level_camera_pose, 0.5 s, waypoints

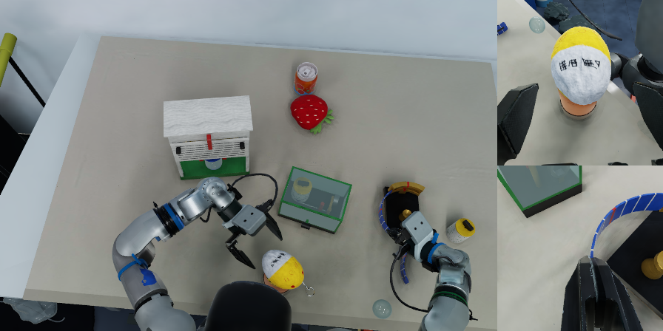R 347 1002 310, -49 63 60, 77 -1 64, 2. L 40 904 239, 64 49 -59, -68 -2 -74, 81. Camera 1058, 1 90 44, 100 -1 0
R587751328451563560577499564002 L510726310564549441432498426081

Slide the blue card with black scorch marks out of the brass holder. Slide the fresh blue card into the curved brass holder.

R584750330459562567586500552000 L510726310564549441432498426082
